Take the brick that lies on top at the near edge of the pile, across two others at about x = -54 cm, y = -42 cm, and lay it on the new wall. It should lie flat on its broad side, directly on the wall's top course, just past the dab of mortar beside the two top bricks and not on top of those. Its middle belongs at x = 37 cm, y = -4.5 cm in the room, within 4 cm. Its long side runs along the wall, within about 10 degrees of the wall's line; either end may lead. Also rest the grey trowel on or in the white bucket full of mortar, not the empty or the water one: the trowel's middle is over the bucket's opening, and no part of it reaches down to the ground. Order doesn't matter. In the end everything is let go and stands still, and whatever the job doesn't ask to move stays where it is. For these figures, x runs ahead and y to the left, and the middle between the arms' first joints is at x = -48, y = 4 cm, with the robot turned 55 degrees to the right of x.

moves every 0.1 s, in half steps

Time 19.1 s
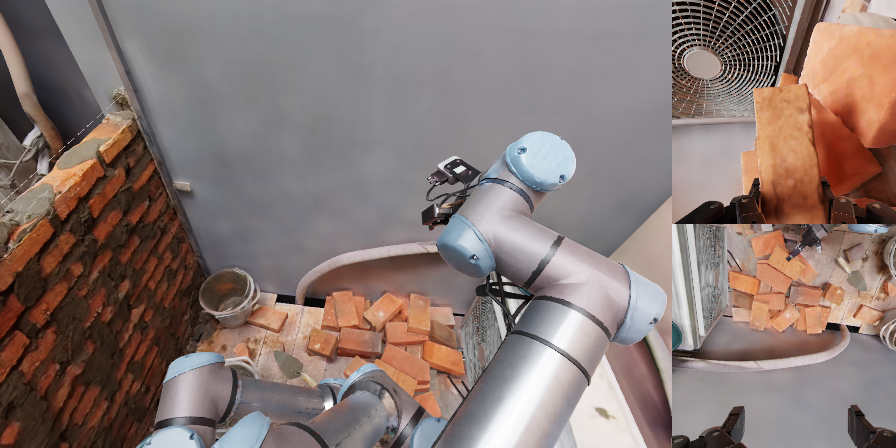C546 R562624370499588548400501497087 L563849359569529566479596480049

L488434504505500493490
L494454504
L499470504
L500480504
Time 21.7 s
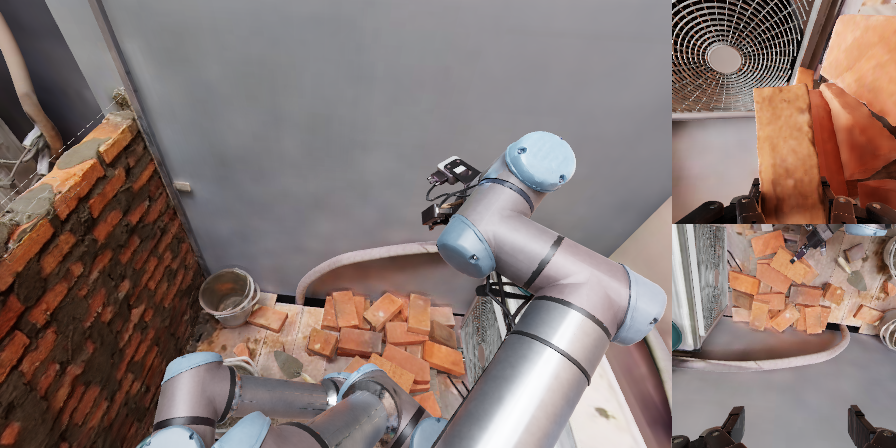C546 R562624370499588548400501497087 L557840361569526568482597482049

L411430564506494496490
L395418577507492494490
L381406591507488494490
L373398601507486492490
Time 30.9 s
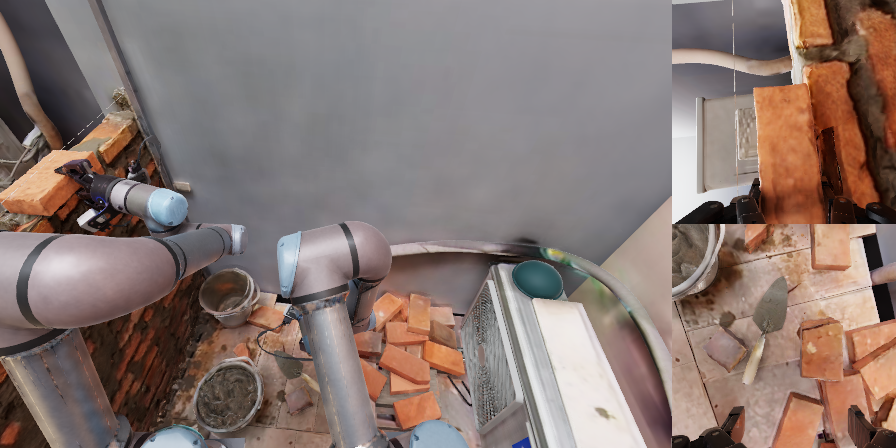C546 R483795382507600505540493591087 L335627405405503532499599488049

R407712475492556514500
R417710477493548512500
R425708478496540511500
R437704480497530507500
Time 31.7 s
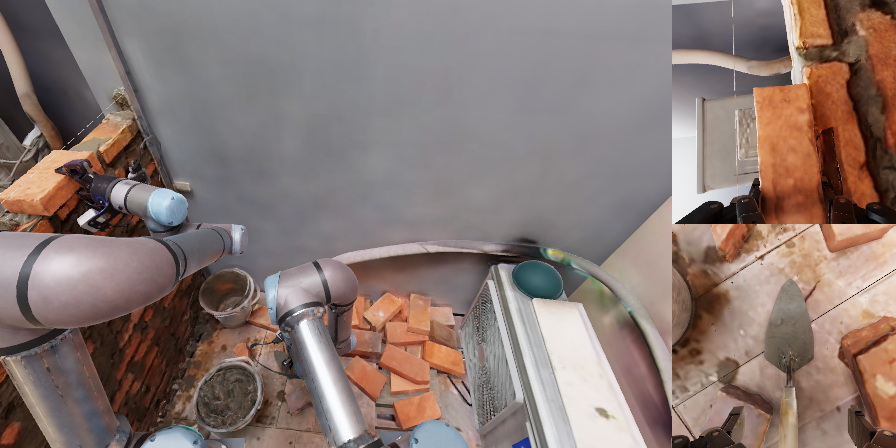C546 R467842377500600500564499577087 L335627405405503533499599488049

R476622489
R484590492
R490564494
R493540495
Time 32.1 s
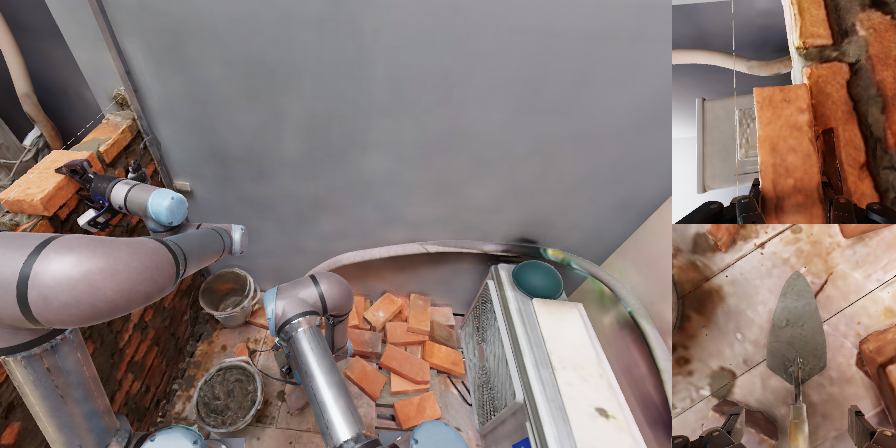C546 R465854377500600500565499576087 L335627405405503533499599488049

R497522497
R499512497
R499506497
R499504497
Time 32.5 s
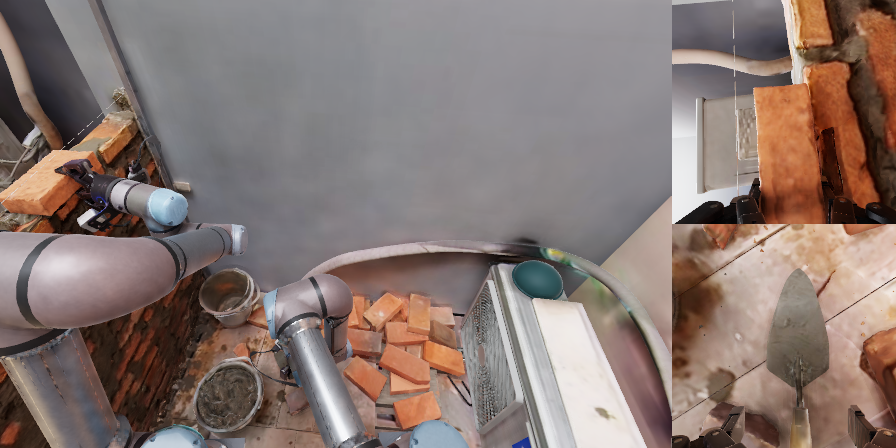C546 R465856376500600500565500576087 L335627405405503533499599488049

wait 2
L500502500
L500504500
L500506500
L500506500
L500508500
L500510500
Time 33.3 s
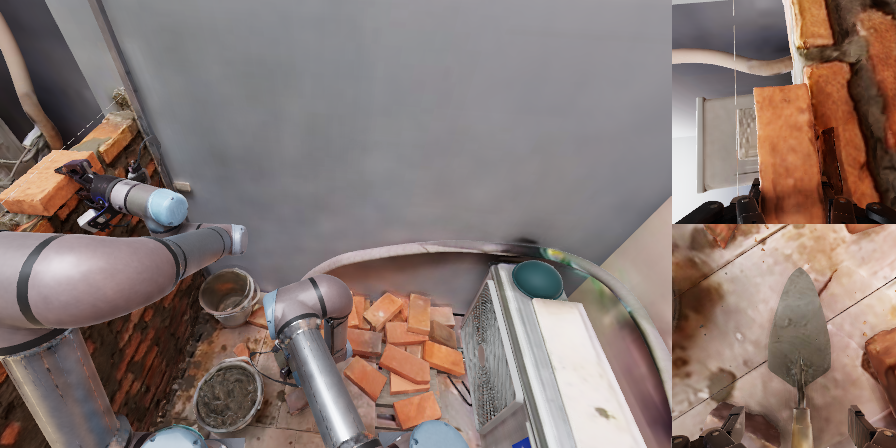C546 R465856376500600500565500576087 L335627405405503533499599489049

L500512500
L500510500
L500510500
L500510500
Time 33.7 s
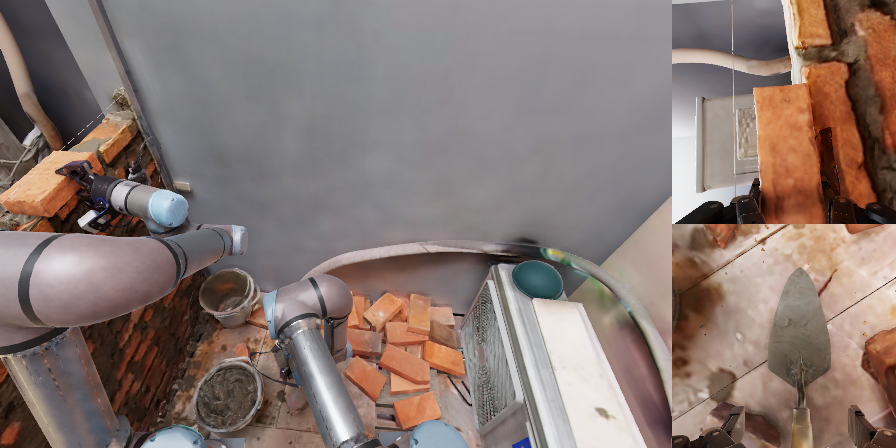C546 R465856376500600500565500576087 L335628405405503533499599489049

L500512500
L500500500
L500500500500500500490
hold
hold
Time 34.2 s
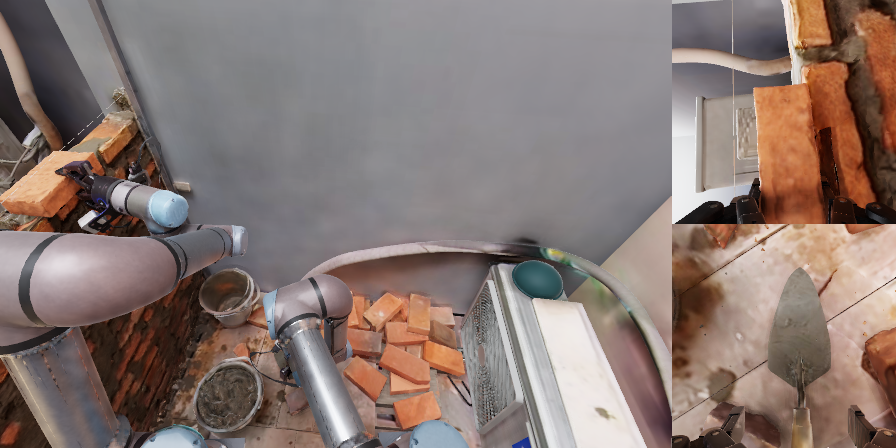C546 R465856376500600500565500576087 L335628405405502533499599489049

R501504503500500500460 L500500500500500500539
R500510504500500500460 L500500500500500500539
R498528510500500500460 L500502500500500500539
R498548516 L500502500500500500539
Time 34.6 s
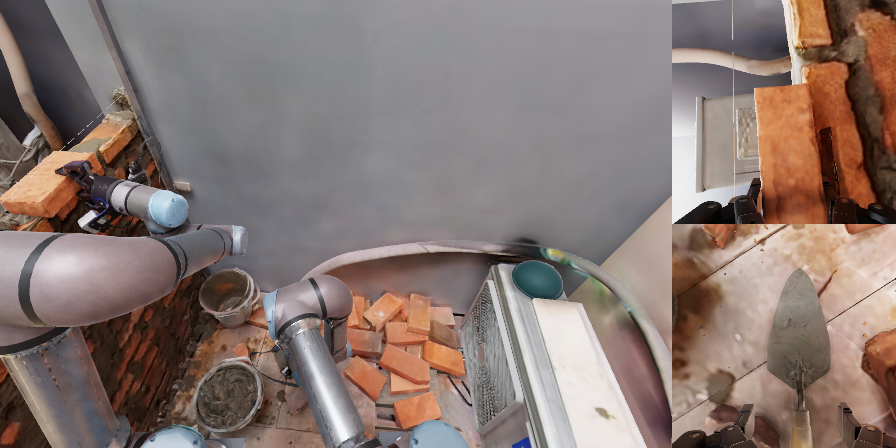C546 R465858377500600500565500576066 L335628405405502533499599489060

R498566521499500502470 L502504501500500500537
R498578523499502502484 L504506500500500500520
R499582519499502502495 L515506499504500500500
R499580515498502499495 L529506498509500499500
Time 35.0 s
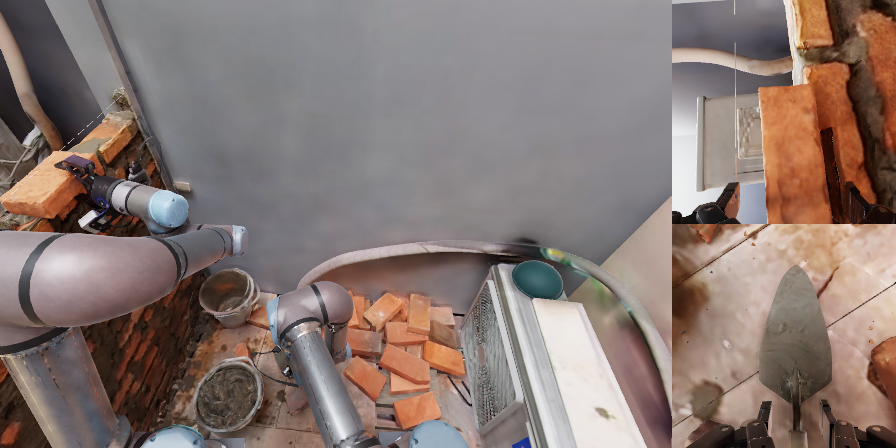C546 R464866379500600500565500576043 L335628405406502533499600491088

R499570508 L544504498513500499500
R500560504 L555500497516502498500
R501544503 L553482497516502498500
R502532501 L548466497513502499500
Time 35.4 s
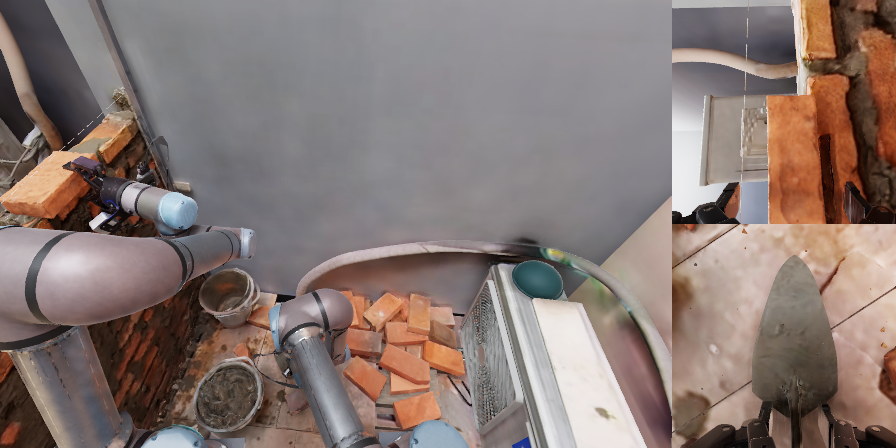C546 R464873380500600500565500576043 L341627405406501533500600497088

R502520501 L531444497509500499500
R503510499 L515430499
R503506499500500500460 L497434501
R503502499500500500460 L484444502
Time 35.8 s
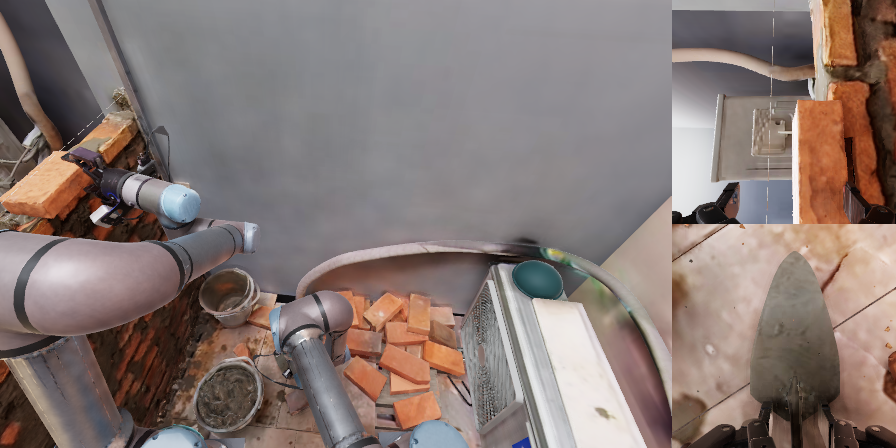C546 R464875380500600500565500576042 L344620405406500533500600500088

R500500500500500500460 L473462503
R500498500 L464478503
R500490500500500500472 L460488504
R500482500500500500486 L458494503
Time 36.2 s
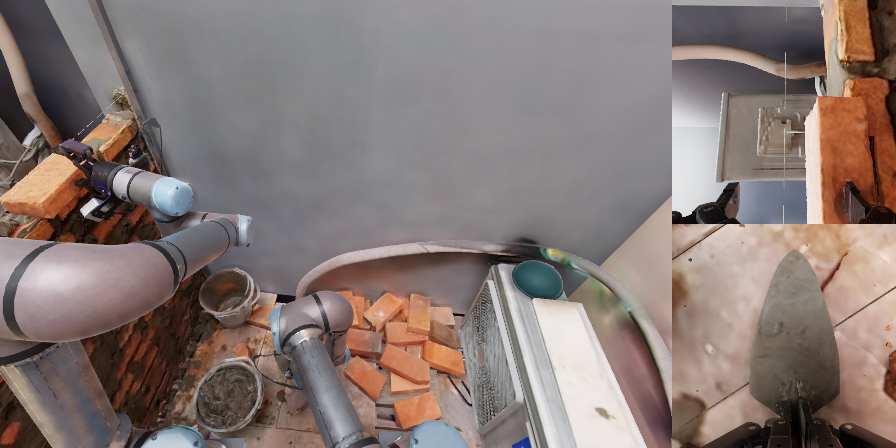C546 R464875380500600499565500576011 L340616405406500533500600500088

R500452500500500500489 L458498503
R499420504502500501489 L457502505
R498382506502500501489 L460504504
R499352504 L462504505
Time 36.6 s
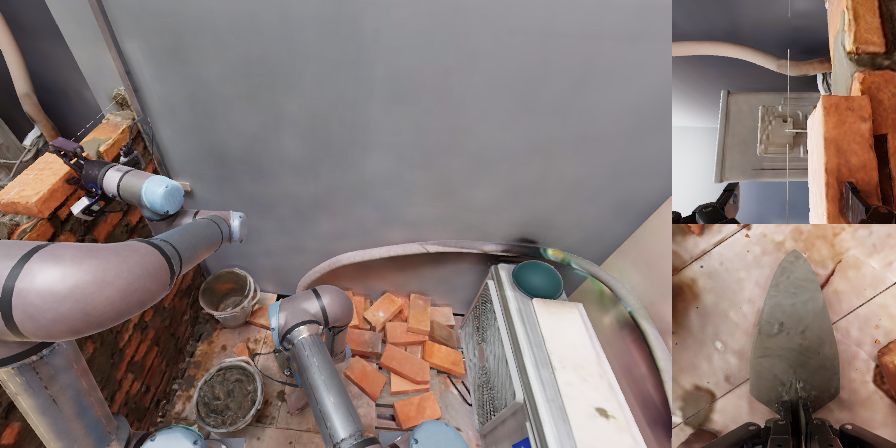C546 R464867380500600499565500576011 L335615405406500533500600500088

R499328504 L471504504
R499312504 L480502503500502500500
R492308499 L502494501500506500500
R485308494 L523486500500510500500
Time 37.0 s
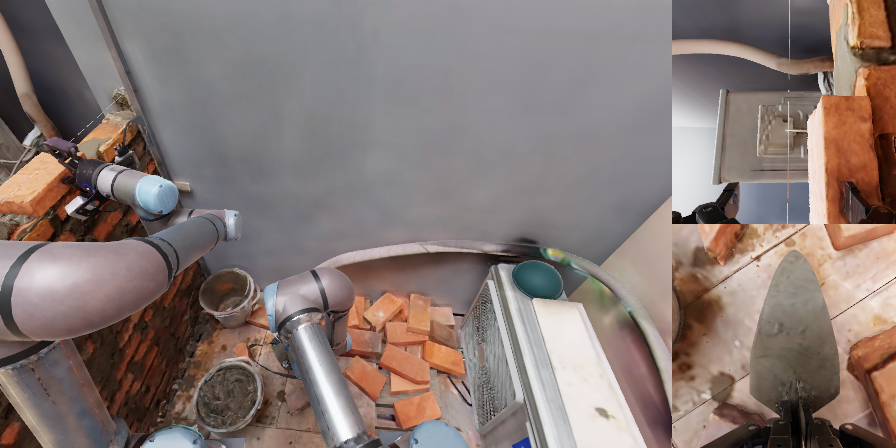C546 R464846380500600500565500576011 L333615406406500534500600500088

R468326483 L548474497500518500500
R452346473 L572464498498524499500
R452384473 L581460497498526499500
R456416475 L583460496498526499500
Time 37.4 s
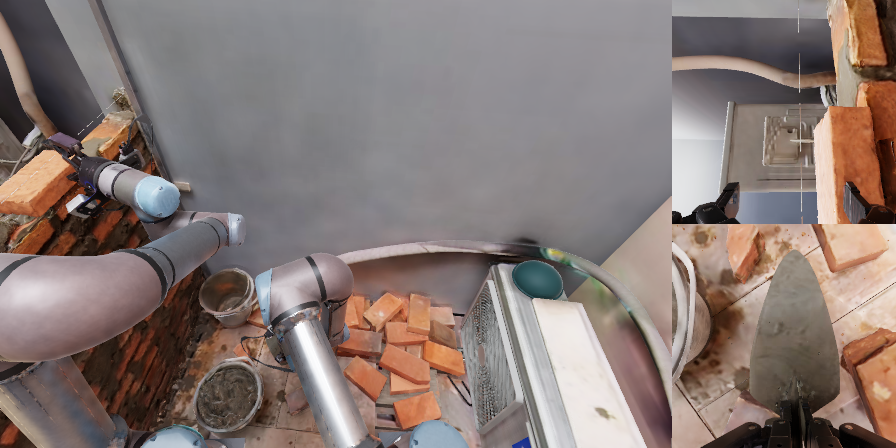C546 R460828378500600500565500576011 L340611405409500542500600500088

R469446481 L570468497500522500500
R479468488 L555476497500516500500
R488480493 L535486498500510500500
R493488497 L522492500498506499500
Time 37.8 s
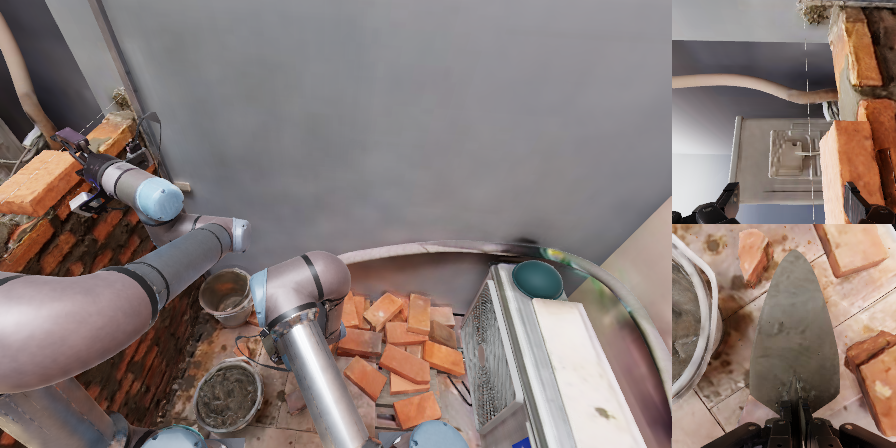C546 R457823376500600500565500576011 L347607405412500548500600501088

R494492498 L511498500
R496494499 L506500500
R498498499
hold
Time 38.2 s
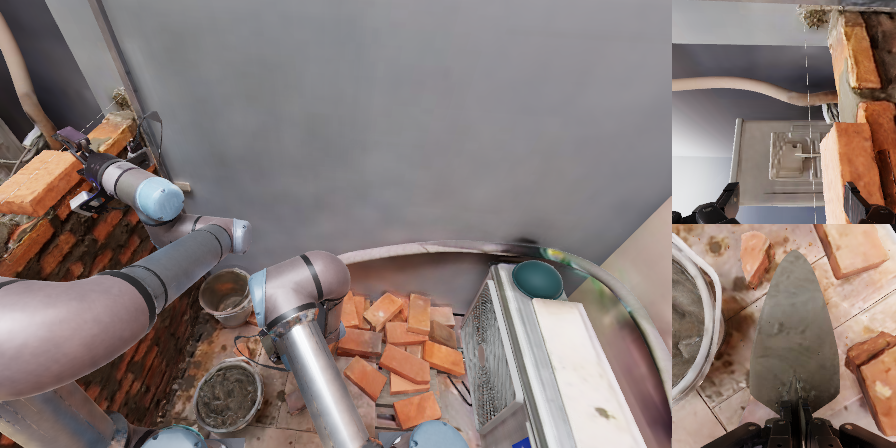C546 R457822376500600500565500576011 L348607405413500549501600500088

hold
hold
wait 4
R496502499500494500490
R491500496500490500490
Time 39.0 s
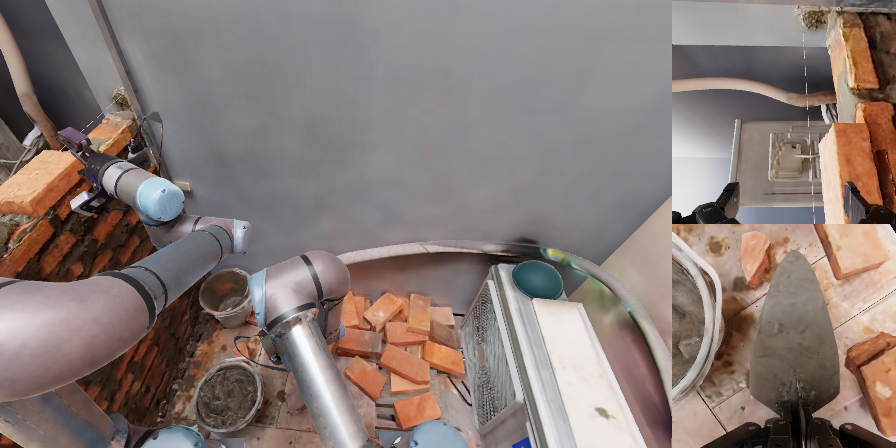C546 R456823376500600500565500576011 L348607405413501549501600500088

R470500484500472500490
R450500474500454500490
R430500460500436500490
R414500452500422500490
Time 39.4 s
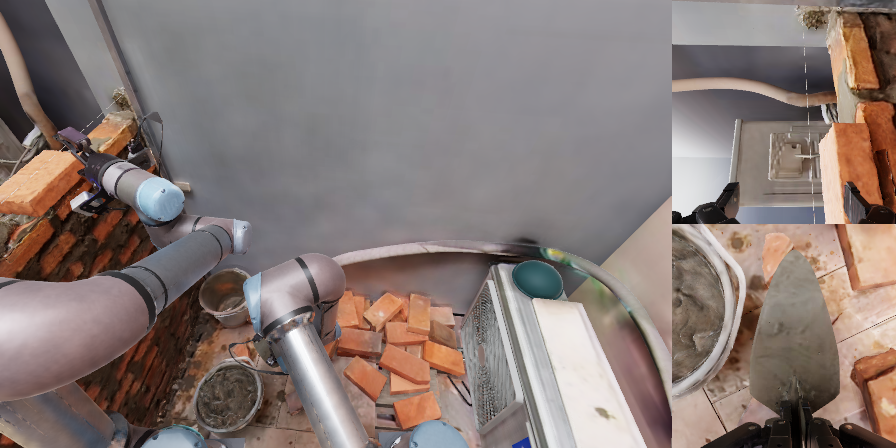C546 R452823373500600500552500586011 L348607405413501549501600500088

R405500446498412499490
R398500443498406499490
R394500442498404499490
R392500441500402500490
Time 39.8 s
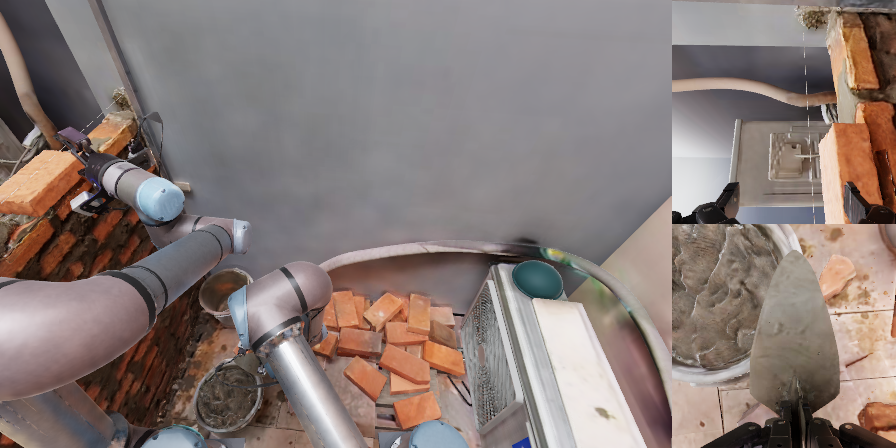C546 R440823367500600500516500599011 L348607405413501549501600500088

R392500441500402500490
R393500439500402500490
R399506444498408499490
R405512446499414497490
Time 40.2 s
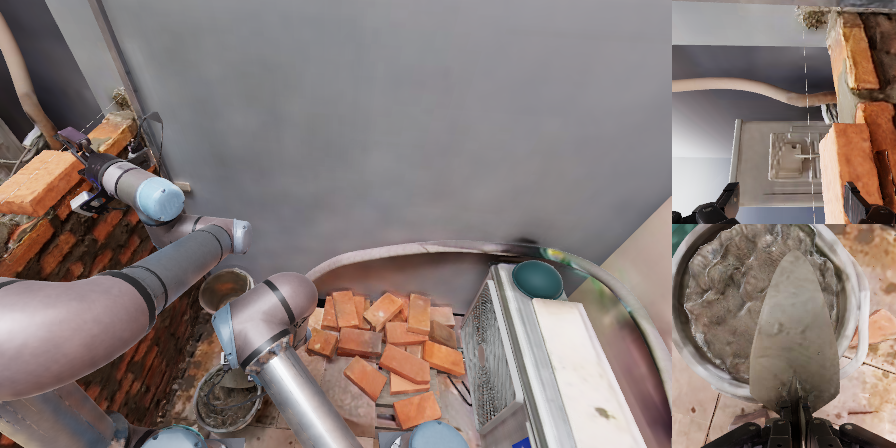C546 R427823361500600500476500597011 L348607405413501549501600500088

R425532456500432494490
R442548467504448491490
R466568478505466487490
R480582486508480484490
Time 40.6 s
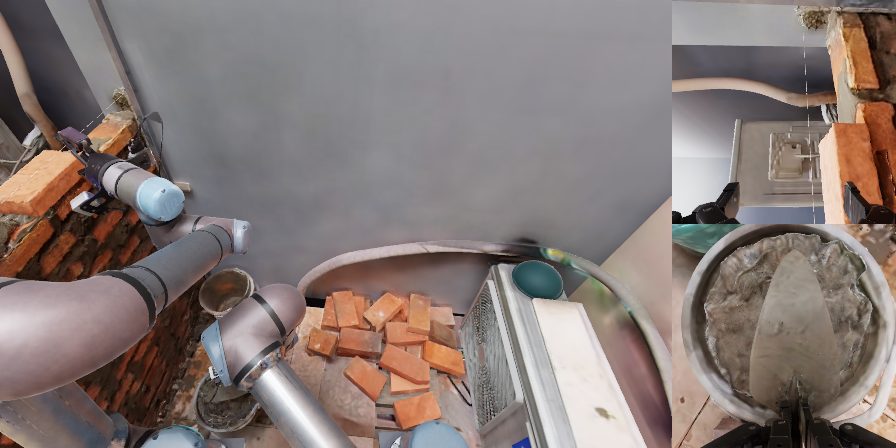C546 R420828357503600501454500589011 L348607405413501549501600500088

R490584492508490486490
R496580494507496488490
R499568497505498491490
R499556497503500493490
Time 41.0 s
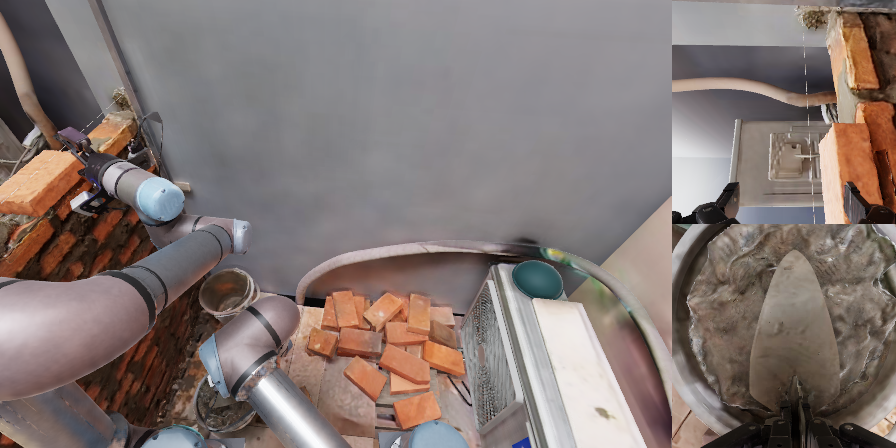C546 R419837357509600505451500587011 L348607405413501549501600500088

R499544497
R499536497
R499526497
R501518498
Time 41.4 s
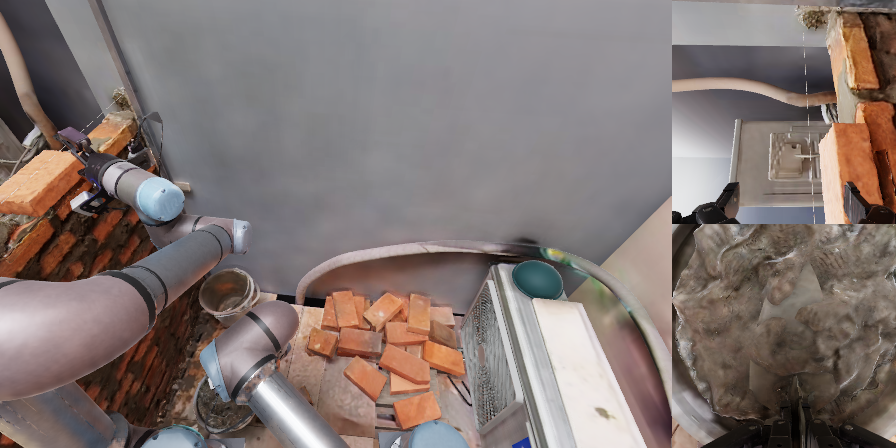C546 R419842357510599505451501587011 L348607405413501549501600500088

R501512498
R501506498
R501504498
hold
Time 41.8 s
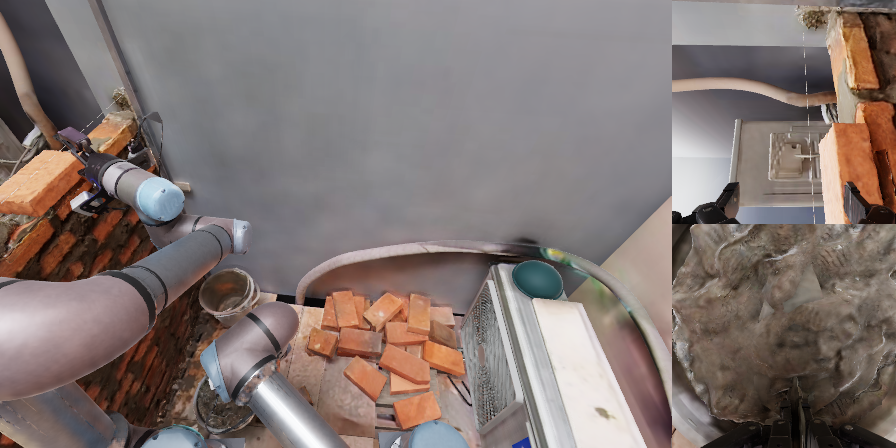C546 R419843356510599505451501587011 L348607405413501549501600500088

R499500497500500500529
R499500497500500500529
R499500497500500500529
R499500497500500500529
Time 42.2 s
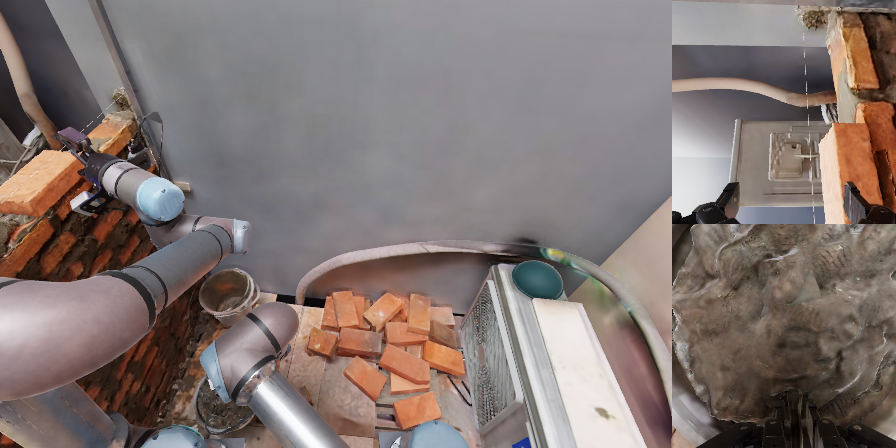C546 R419843356510599505451501587028 L348607405413501549501600500088

R501500498500500500518
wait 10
R499492502
R499486502
R499468502
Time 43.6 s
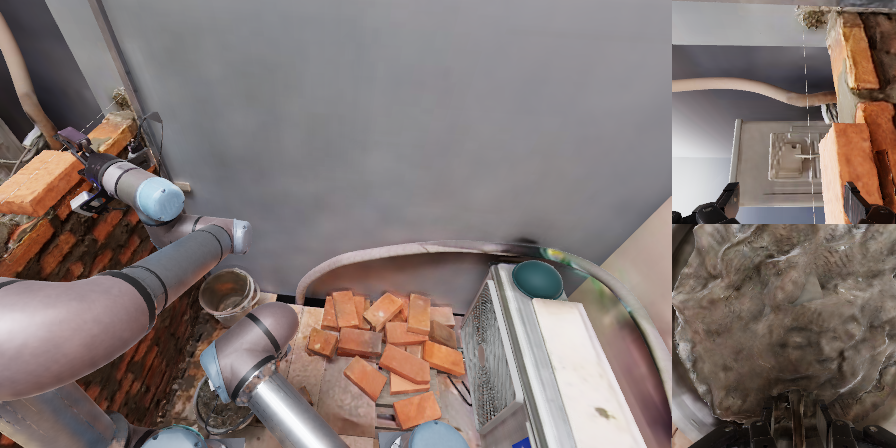C546 R419843356510599505451501587040 L348607405413501549501600500088

R499450502
R506432502499500502500
R511416500499500504500
R523402500497500507540
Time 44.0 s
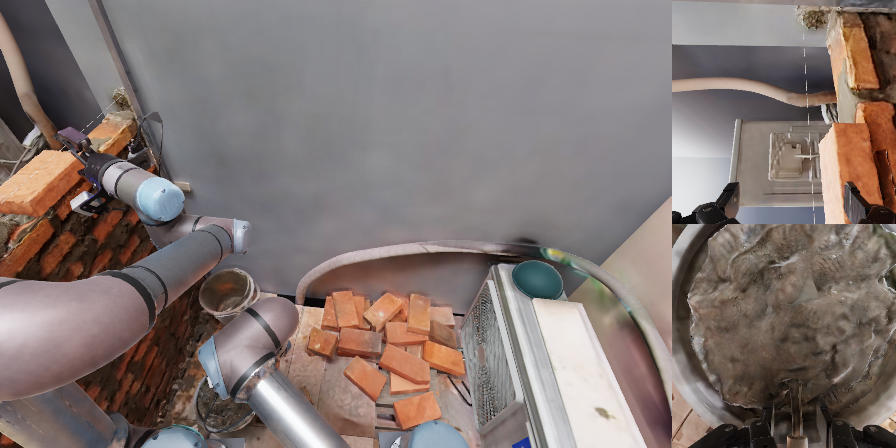C546 R420836356510599505451501587040 L348607405413501549501600500088

R532390500496500509540
R543382499495500513540
R549378500493500512540
R550382498492500514534
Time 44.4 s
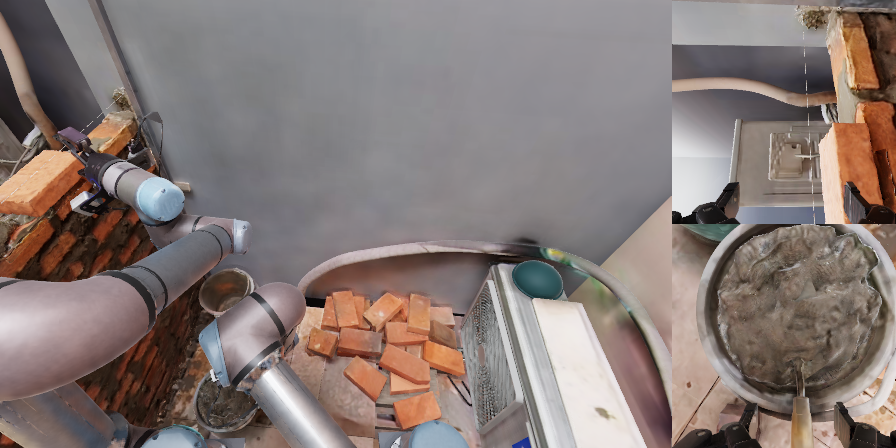C546 R424822356506600503451500587074 L348607405413501549501600500088

R550386498493500512520
R539410498496500511508
R530430499496500509508
R520456499498500506500
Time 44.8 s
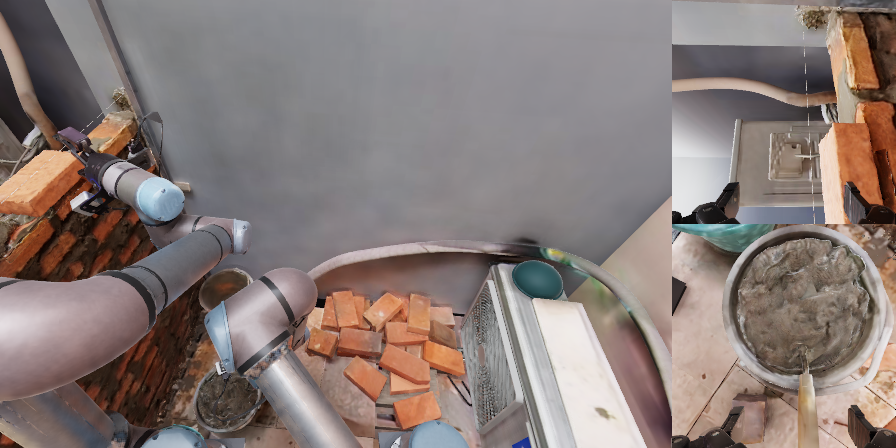C546 R430811356501600501451500587087 L348607405413501549501600500088

R511474500
R504486500
R502492501
R499496502
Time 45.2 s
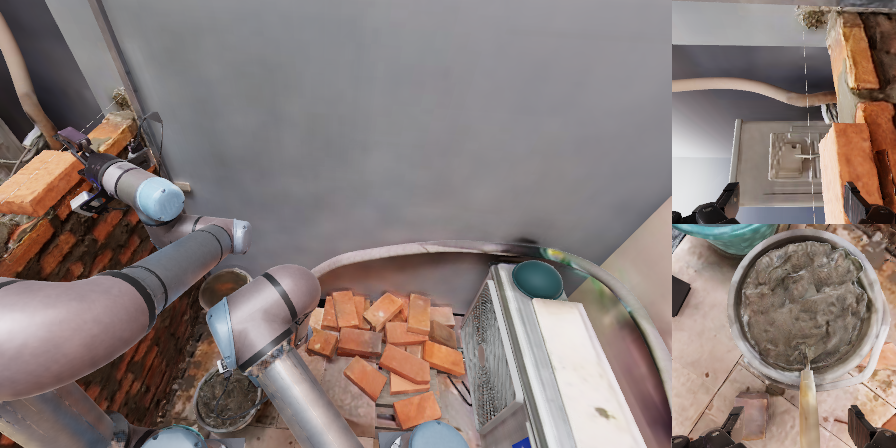C546 R431808356500600500451500587087 L348607405413501549501600500088

hold
hold
hold
hold
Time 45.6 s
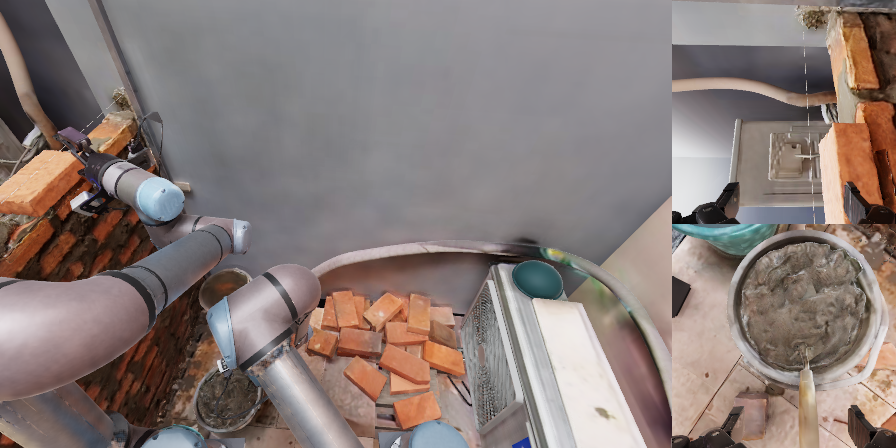C546 R431808356500600500451500587087 L348607405413501549501600500088

hold
hold
hold
hold
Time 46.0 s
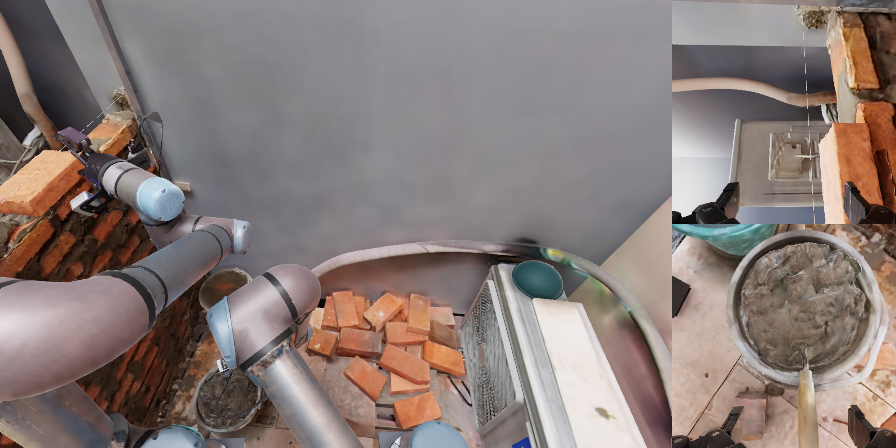C546 R430808356500600500451500587087 L348607405413501549501600500088

hold
hold
hold
hold
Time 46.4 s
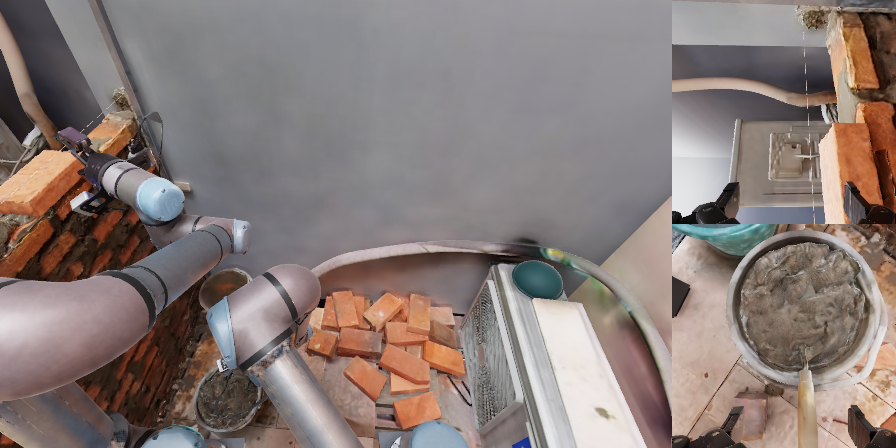C546 R430808356500600500451500587087 L348607405413501549501600500088

done
